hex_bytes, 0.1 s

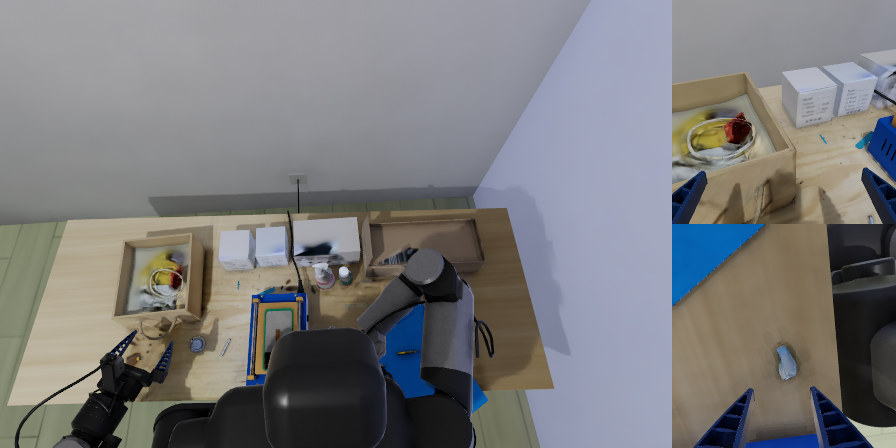R 4 1128 110, 0 100 0, -10 0 -100, 38. L -481 1009 176, 27 25 93, 96 -3 -27, 101. Camera 1205, -1 89 45, 100 1 0

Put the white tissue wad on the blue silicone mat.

8008008008008008009EE800800800800800800000
